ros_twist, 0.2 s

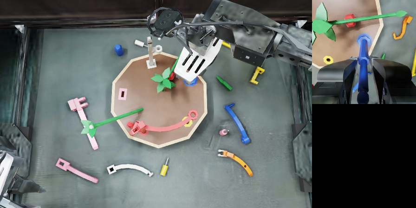R 218 -91 149, 0 1 -100, 82 -58 0, 16. L -76 248 212, -20 -46 -87, 93 -37 -1, 24. Camera 2 5 718, 22 1 -98, -1 -100 -1

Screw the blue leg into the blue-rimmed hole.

right_twist: {linear: {x: -0.003, y: 0.002, z: -0.002}, angular: {x: 0.03, y: 0.00, z: -1.74}}
right_gripper: {position: 0.000}
left_twist: {linear: {x: 0.000, y: 0.000, z: 0.000}, angular: {x: 0.00, y: 0.00, z: 0.00}}
left_gripper: {position: 0.024}
